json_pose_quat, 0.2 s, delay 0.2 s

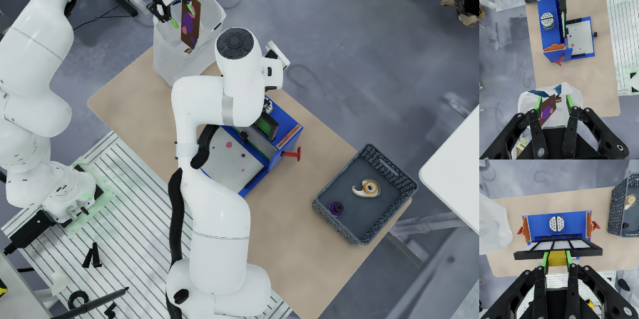R 591 7 360, 24 3 -97, -2 -100 -4, 35. L 645 339 375, 12 -37 -92, -98 9 -16, 54. Camera 255 -259 1183, 21 20 -96, 68 -73 0
{"right": {"position": [0.591, 0.007, 0.360], "rotation": [0.017, -0.992, 0.014, -0.121], "gripper": 0.035}, "left": {"position": [0.645, 0.339, 0.375], "rotation": [0.080, 0.650, -0.734, 0.181], "gripper": 0.054}}

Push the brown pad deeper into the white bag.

{"right": {"position": [0.604, 0.010, 0.350], "rotation": [0.012, -0.993, 0.005, -0.120], "gripper": 0.000}, "left": {"position": [0.681, 0.377, 0.369], "rotation": [0.015, 0.670, -0.726, 0.158]}}
